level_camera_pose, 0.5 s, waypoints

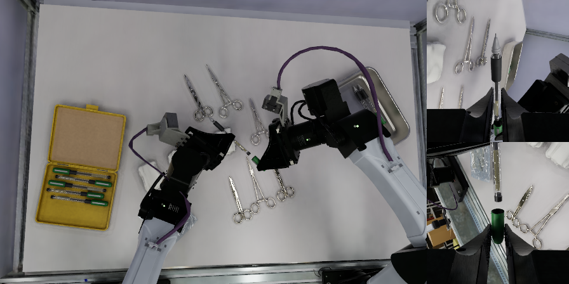R 206 706 25, -78 59 -23, 45 77 45, 15. L 123 709 84, 51 44 74, 29 -90 33, 7. Camera 850, 13 99 10, 99 -13 0
R551676256422559477545577545015 L531677271551544574529410533007

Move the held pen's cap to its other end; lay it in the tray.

R551676256422559478545577545000 L536677268555544571531410532000
